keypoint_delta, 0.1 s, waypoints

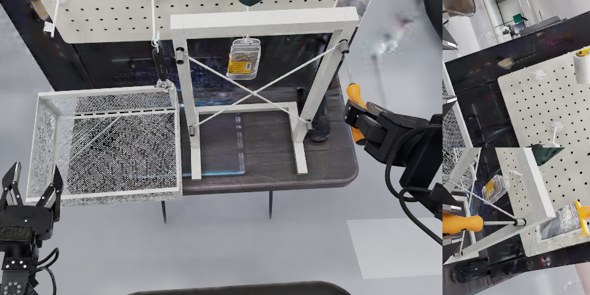R 211 502 281, -25 59 77, 94 34 4, 28. L -336 646 241, -5 1 100, 94 34 5, 54. Camera 925, 0 91 41, 100 0 0

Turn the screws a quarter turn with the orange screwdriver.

R524514502484477499424469496 L499500500505502499496499499
